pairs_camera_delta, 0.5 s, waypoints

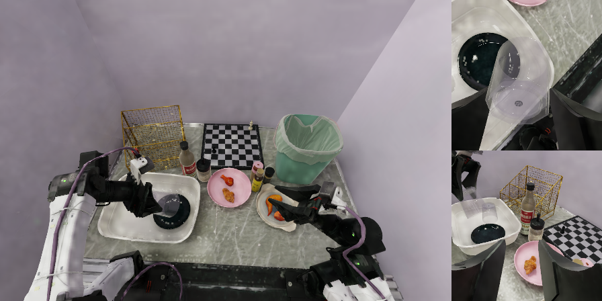R 146 123 545, -81 -57 16, 57 -68 47, 40. L -232 162 623, 66 15 74, 66 36 -66, 69. Camera 809, 3 -63 -77

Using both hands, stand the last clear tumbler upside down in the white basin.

R: position x=+0 y=+0 z=+0 grip=+1 | L: position x=-104 y=+19 z=+28 rotation rx=-7.3 ry=-18.5 rz=+25.7 grip=-41
